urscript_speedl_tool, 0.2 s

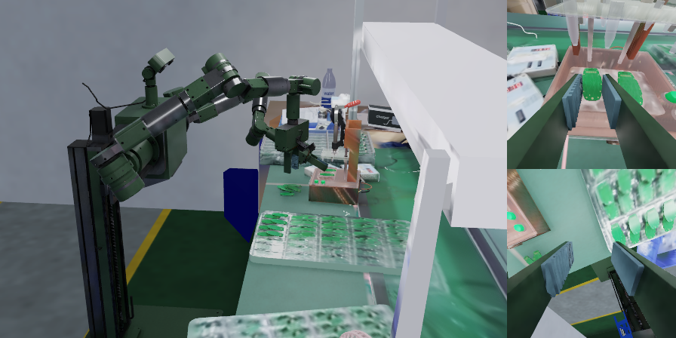R 127 650 1799, 0 100 0, -54 0 -84, 45. L 266 729 2026, 85 50 -18, -18 -6 -98, 23. Camera 824, 0 34 94, 100 0 0

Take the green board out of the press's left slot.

speedl(in_tool([0.000, 0.000, 0.000, 0.00, 0.00, 0.00]), a=5) # right
rq_move(125) # right
speedl(in_tool([0.000, 0.000, 0.000, 0.00, 0.00, 0.00]), a=5) # left
rq_move(202) # left
